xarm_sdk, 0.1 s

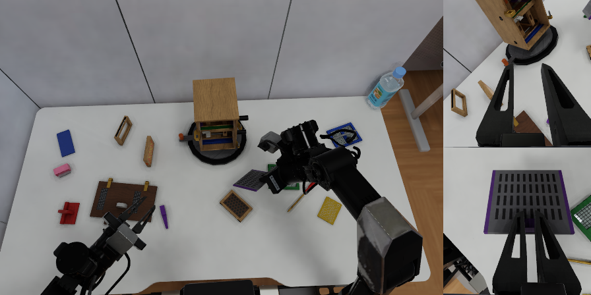R 324 -130 144, 18 51 -84, 63 -72 -30, 12. L 249 157 200, 78 -61 -15, -60 -67 -44, 27. Camera 72 -12 879, 42 -1 -91, -5 -100 -1
right.set_servo_cartesian([324.3, -130.0, 144.1, -160.2, -26.8, 32.0])
right.set_gripper_position(101)
left.set_servo_cartesian([249.3, 157.4, 199.5, -108.5, -62.4, -111.3])
left.set_gripper_position(240)

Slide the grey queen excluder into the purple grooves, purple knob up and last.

right.set_servo_cartesian([304.5, -110.1, 157.8, -158.9, -21.2, 32.8])
right.set_gripper_position(0)
left.set_servo_cartesian([259.7, 120.9, 192.3, -107.8, -59.7, -117.2])
left.set_gripper_position(238)
